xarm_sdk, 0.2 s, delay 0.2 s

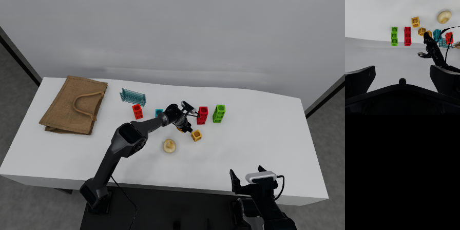R 105 -264 342, 85 19 -49, -21 98 1, 100. L 401 -33 98, 26 -18 -95, 60 80 1, 44. Camera -121 2 1101, 50 2 -86, 7 -100 2
right.set_servo_cartesian([105.0, -263.5, 342.4, 178.7, 60.3, -169.1])
right.set_gripper_position(850)
left.set_servo_cartesian([400.8, -32.5, 97.8, 179.2, 18.6, 142.7])
left.set_gripper_position(373)

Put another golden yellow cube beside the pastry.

right.set_servo_cartesian([105.0, -263.6, 342.4, 178.8, 60.3, -169.0])
left.set_servo_cartesian([360.3, -55.8, 65.0, 179.5, 19.6, 124.9])
left.set_gripper_position(239)
